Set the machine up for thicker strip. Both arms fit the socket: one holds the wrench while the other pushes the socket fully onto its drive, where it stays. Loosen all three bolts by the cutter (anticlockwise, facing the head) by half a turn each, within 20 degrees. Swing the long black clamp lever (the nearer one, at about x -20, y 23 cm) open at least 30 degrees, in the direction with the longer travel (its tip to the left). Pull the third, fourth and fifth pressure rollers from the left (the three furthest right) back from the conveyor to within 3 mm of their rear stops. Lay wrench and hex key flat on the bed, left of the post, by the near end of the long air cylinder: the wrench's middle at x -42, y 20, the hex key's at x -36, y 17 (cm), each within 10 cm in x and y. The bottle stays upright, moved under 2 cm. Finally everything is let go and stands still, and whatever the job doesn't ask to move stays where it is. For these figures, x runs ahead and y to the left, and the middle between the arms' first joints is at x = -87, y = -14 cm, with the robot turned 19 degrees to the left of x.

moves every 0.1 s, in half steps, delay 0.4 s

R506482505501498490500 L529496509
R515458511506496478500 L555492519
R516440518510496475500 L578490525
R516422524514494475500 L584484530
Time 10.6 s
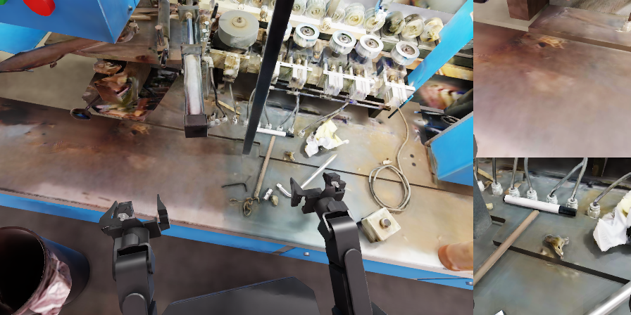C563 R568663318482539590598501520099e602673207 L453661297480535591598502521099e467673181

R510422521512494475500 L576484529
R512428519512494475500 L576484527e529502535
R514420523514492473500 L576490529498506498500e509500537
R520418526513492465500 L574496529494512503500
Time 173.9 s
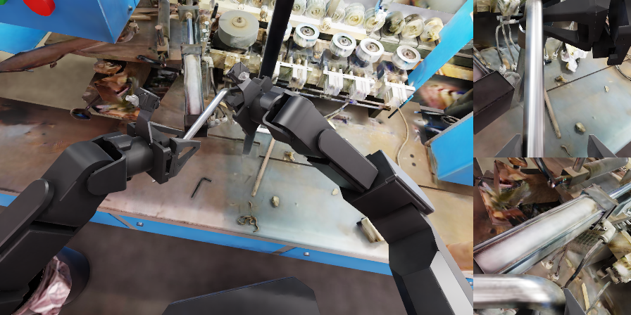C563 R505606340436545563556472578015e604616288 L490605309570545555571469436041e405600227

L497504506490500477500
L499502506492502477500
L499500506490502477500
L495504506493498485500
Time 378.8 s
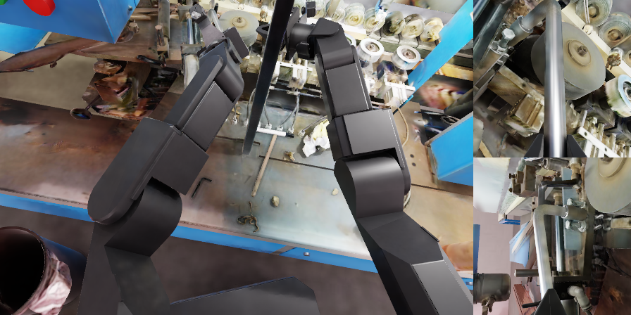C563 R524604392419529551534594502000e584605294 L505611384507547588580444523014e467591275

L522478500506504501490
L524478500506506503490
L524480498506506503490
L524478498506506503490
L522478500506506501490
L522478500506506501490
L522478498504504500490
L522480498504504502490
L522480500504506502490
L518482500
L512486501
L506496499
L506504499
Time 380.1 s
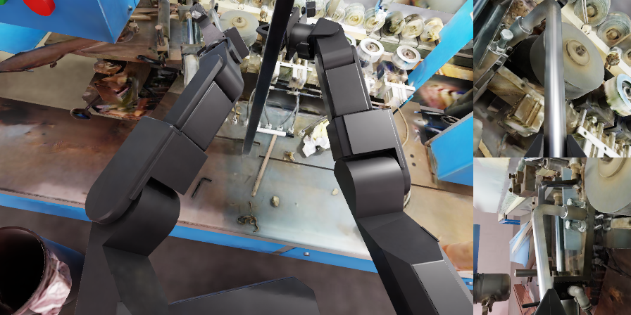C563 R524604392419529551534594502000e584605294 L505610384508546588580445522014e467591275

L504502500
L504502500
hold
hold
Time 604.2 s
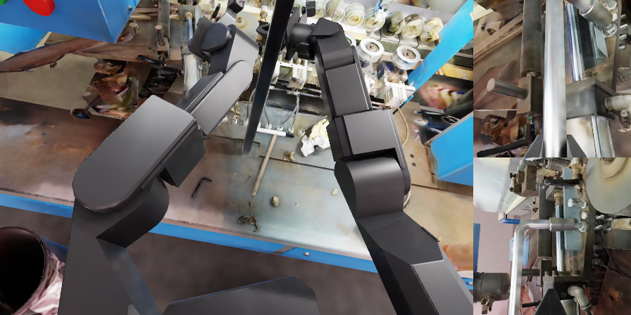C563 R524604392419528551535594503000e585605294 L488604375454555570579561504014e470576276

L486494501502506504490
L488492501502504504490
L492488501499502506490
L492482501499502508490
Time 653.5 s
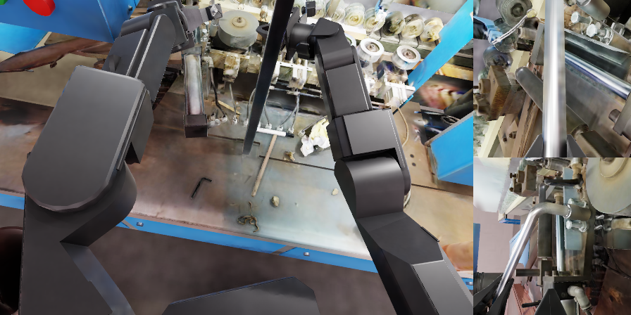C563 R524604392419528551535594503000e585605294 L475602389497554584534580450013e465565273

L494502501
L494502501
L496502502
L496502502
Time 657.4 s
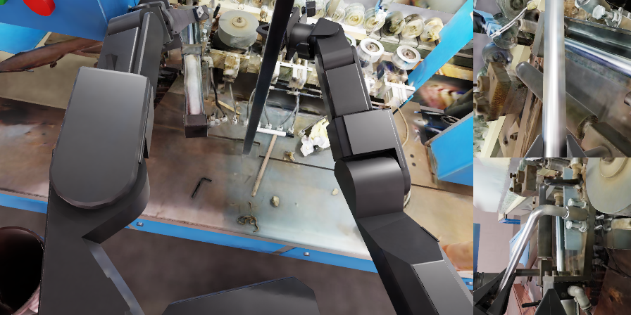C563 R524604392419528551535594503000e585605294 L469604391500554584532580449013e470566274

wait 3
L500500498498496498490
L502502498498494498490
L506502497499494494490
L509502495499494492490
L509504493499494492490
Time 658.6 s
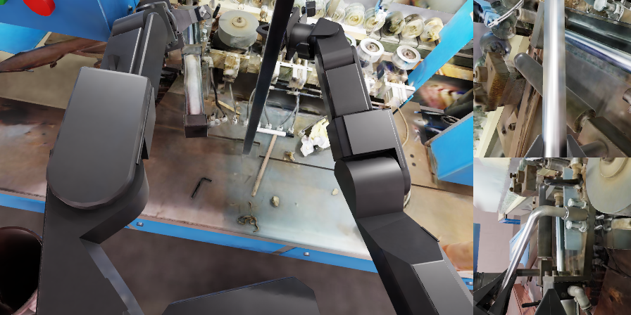C563 R524604392419528551535594503000e585605294 L469604390494555583534579450013e469566274

L519504492503496492490
L525504488503490492490
L521502490503496492490
L525502490503496494490
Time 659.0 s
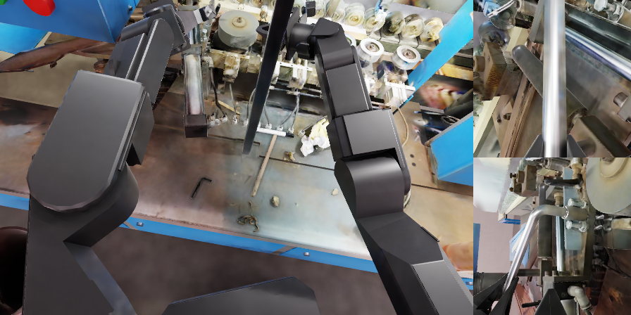C563 R524604392419528551535594503000e585605294 L470605388488555582539579453013e464567274

L527500490503492494490
L525500492503496492490
L527500492503496492490
L529500491503492492490
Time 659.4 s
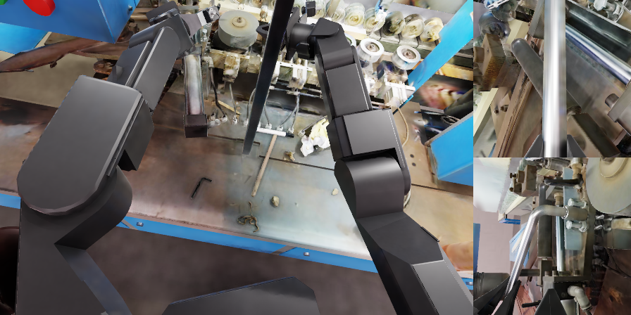C563 R524604392419528551535594503000e585605294 L472606387483554582543579457013e461568273

L527500492503496492490
L531500493503496492490
L535500491503492494490
L539498491503490494490
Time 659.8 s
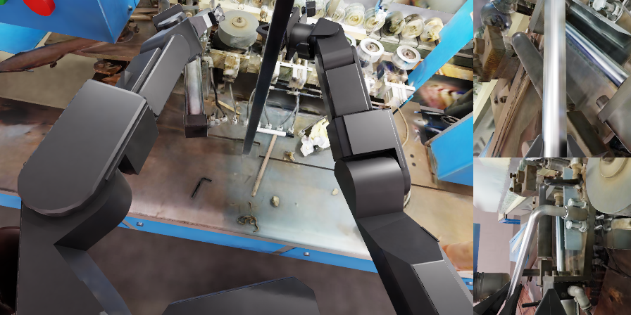C563 R524604392419528551535594503000e585605294 L474606385477554581547579461013e461569273

L539498493503490494490
L539500493505490494490
L539500493505490494490
L541500494505490492490
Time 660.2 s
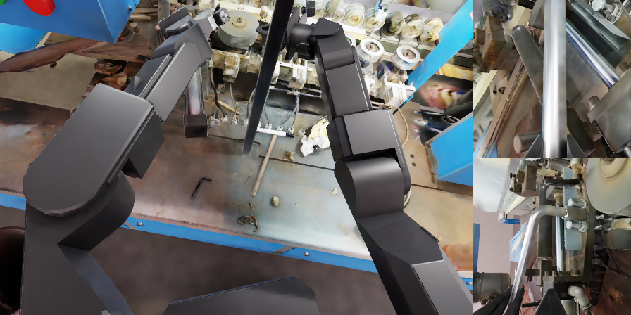C563 R524604392419528551535594503000e585605294 L476607384471553580550580466013e461571274

L539500493505490494490
L537498495505492494490
L537498495502494496490
L534496497502496496490
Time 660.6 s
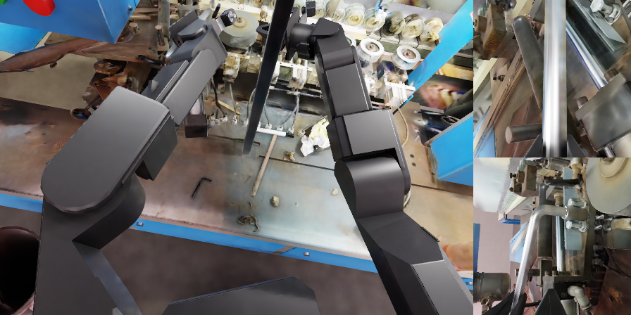C563 R524604392419528551535594503000e585605294 L479607382463552577554580473013e465572275

L534496497502494496490
L534496497504492496490
L534496497504494496490
L528496499
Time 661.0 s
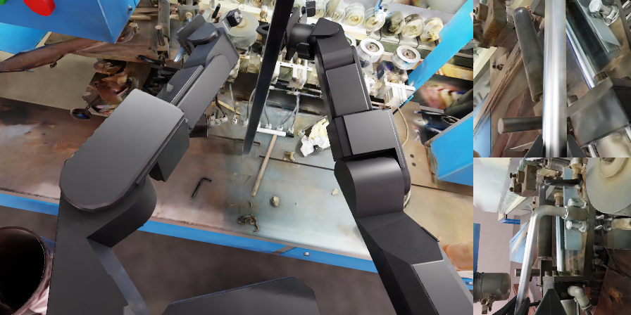C563 R524604392419528551535594503000e585605294 L482608381457551574557580478013e469573275

L524494500
L522494502
L522494502
L522494500
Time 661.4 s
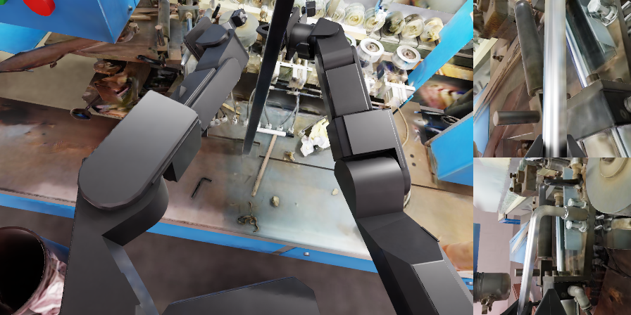C563 R524604392419528551535594503000e585605294 L484608380452550572558580483013e472574276

L522494500
L522494500
L520494502
L518494502
L518494502
L514494501
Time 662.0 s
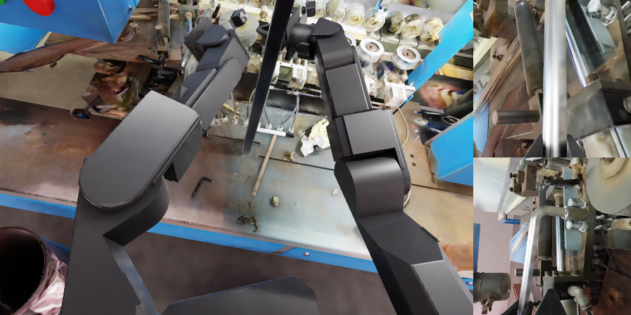C563 R524604392419528551535594503000e585605294 L484608380452550572559579484013e473574276

L510496501
L508496501
L508496501
L506496501
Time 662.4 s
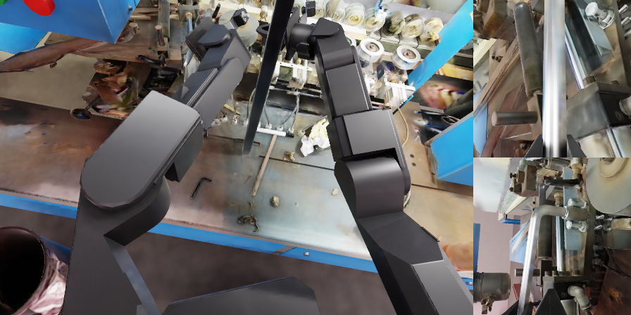C563 R524604392419528551535594503000e585605294 L485608380452550572559579484013e473574276

L504498500
hold
hold
hold
hold
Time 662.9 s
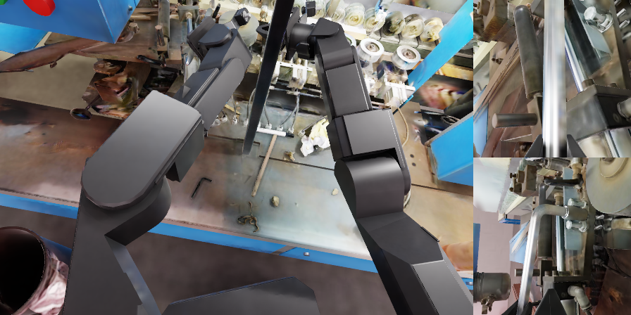C563 R524604392419528551535594503000e585605294 L486608380453550573559579484013e473574276

L500502498
L500504496500498500490
L502504496500496498490
L504506498500494496490
L502508498499492492490
L492510497499488490490
L472510499499486492490
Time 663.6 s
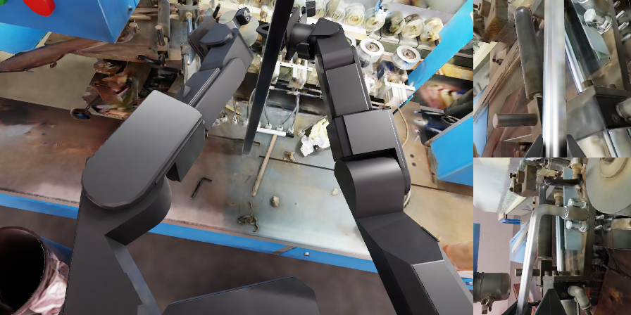C563 R524604392419528551535594503000e585605294 L486607380453550573559579484013e474574276

L460512500498486496490
L464510501498490498490
L472510501498492498490
L474510502498494498490
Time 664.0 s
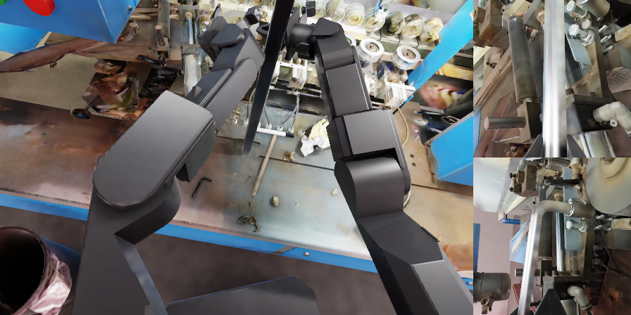C563 R524604392419528551535594503000e585605294 L492607380455551573563577485013e476574277

L472510501498492498490
L476508500498494500490
L480506500
L488504499
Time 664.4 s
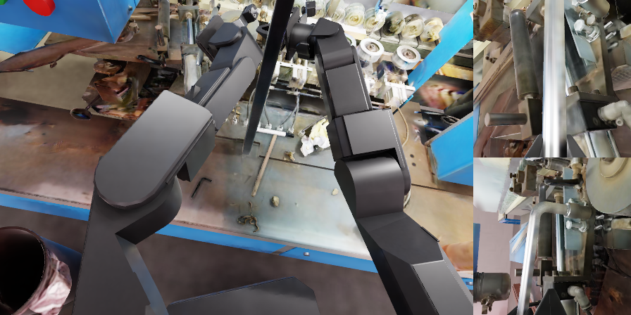C563 R524604392419528551535594503000e585605294 L491607380454552572564576486013e477574277

L490504499
L490504499
L490504499
L490504499
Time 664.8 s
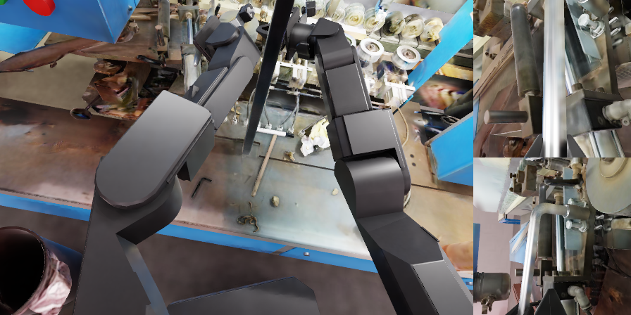C563 R524604392419528551535594503000e585605294 L489607380453552571564575487013e477575277

L490504499
L492504499
L496504500
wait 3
L498496500500504500490
L498492500500508502490
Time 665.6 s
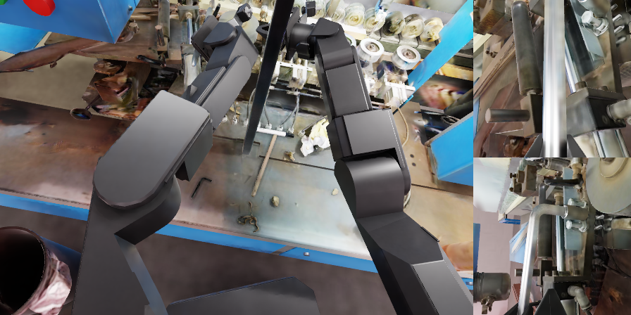C563 R524604392419528551535594503000e585605294 L488607380452552570565575488013e476575277

L498488500500510504490
L504484500500512504490
L512478501500512504490
L514472501502512504490
L518472502504512504490
L518468502504510504490
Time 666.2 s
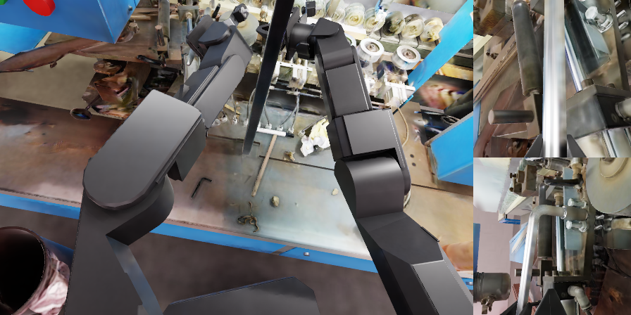C563 R524604392419528551535594503000e585605294 L486607380454553571563576485013e473574276

L514464501504508504490
L516460503506508505490
L514458503506506505490
L514458503506506505490
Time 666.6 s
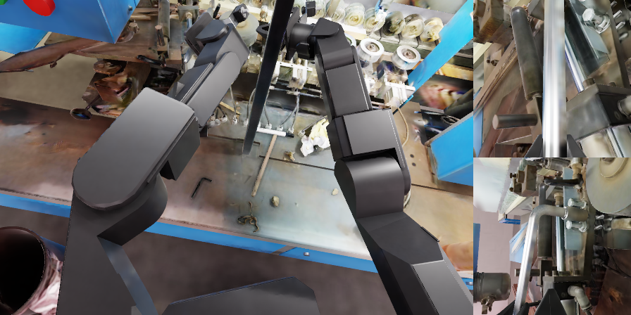C563 R524604392419528551535594503000e585605294 L486606380456553573561577480013e471573276

L514458503506506505490
L512456505508506505490
L510458505508506505490
L507462509506504505490
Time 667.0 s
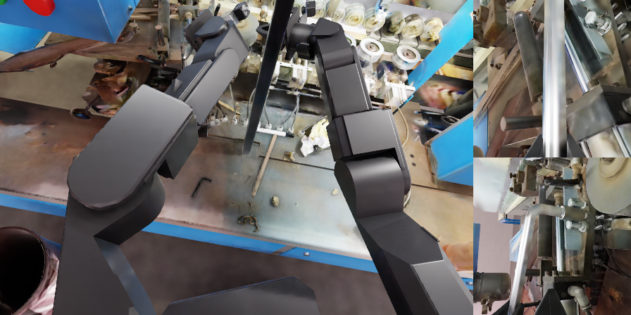C563 R524604392419528551535594503000e585605294 L486604380457553573559578479013e471572276

L505466512506504505490
L505468514506502503490
L511472515506502503490
L519470516508504503490
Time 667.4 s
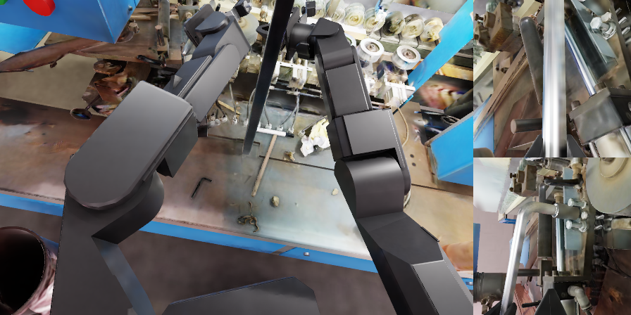C563 R524604392419528551535594503000e585605294 L486602381458552574558579478013e471570275

L516472518508504503490
L500500500500500500490
L500500500
hold
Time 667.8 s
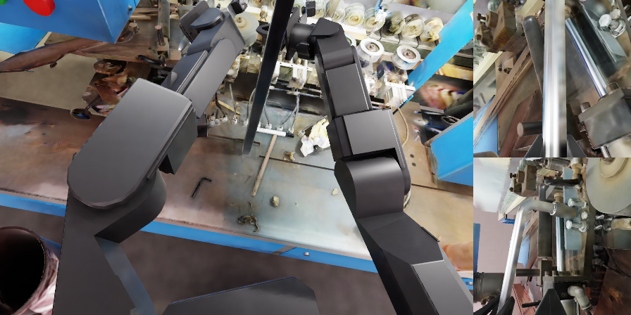C563 R524604392419528551535594503000e585605294 L484601383457552574557579477013e472570275

L506486505
L506488505
L506488503
L508488503506502501490
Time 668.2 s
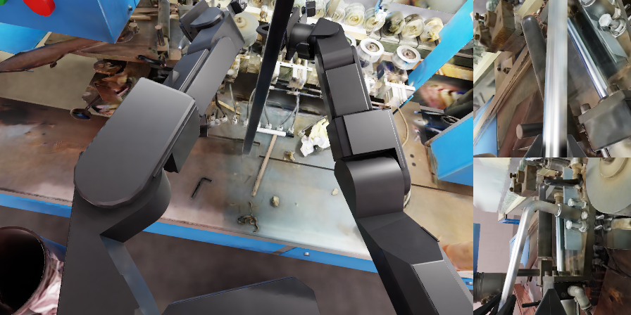C563 R524604392419528551535594503000e585605294 L483602383457553573557579477014e474570276

L508490503506504501490
L506492501506504503490
L504492500508504503490
L506492499508504503490
L506492499508504503490
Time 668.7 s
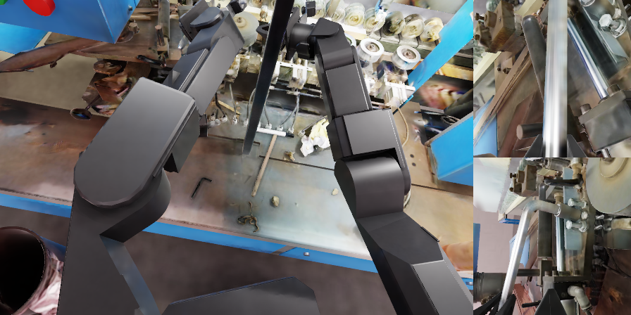C563 R524604392419528551535594503000e585605294 L483602383457553574557579477014e473570276

L508490501506504505490
L508490501506504505490
L508490501508504505490
L508492501508504505490
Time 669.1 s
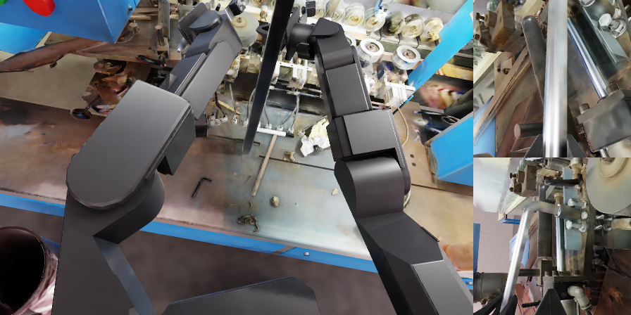C563 R524604392419528551535594503000e585605294 L483603383458551575558579478014e471570275

L508490501508504505490
L508490501508504505490
L508490499508504505490
L508488499506506503490
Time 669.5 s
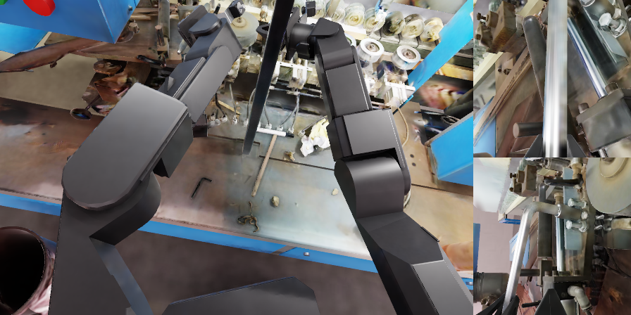C563 R524604392419528551535594503000e585605294 L483603382458550576557579479014e470571275

L510488499506506505490
L512488499508504505490
L518488500508506505490
L520488502505506507490
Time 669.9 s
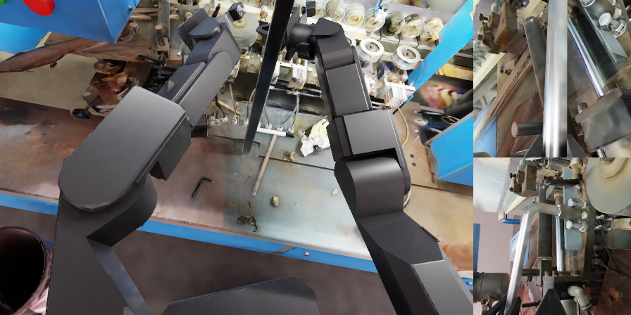C563 R524604392419528551535594503000e585605294 L483604382458548577556580481014e468572275

L522484502507508507490
L526482500507508509490
L530482501507508509490
L534480501507510507490
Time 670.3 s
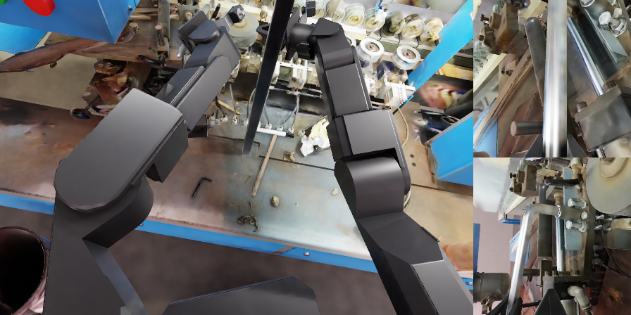C563 R524604392419528551535594503000e585605294 L482604382458547578556581481014e467573275

L536478501507510507490
L540476502507510509490
L534476501507508507490
L530476501506508505490
